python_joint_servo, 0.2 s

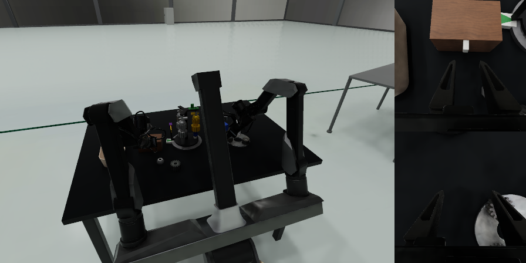R joints 22 84 -45 -8 12 -33, 338 -165 66, 38 51 -78, 80 -60 0, 63. L joints -23 79 -25 -39 13 1, 355 239 88, 74 -14 -65, -19 -98 0, 31. Camera -512 246 680, 81 -25 -53, -29 -96 0
right.servo_j([0.377, 1.465, -0.778, -0.143, 0.208, -0.574])
right.gripper.move(0.063)
left.servo_j([-0.396, 1.374, -0.435, -0.687, 0.228, 0.019])
left.gripper.move(0.031)

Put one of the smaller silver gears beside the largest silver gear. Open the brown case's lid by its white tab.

right.servo_j([0.262, 1.444, -0.790, -0.125, 0.280, -0.601])
left.gripper.move(0.030)
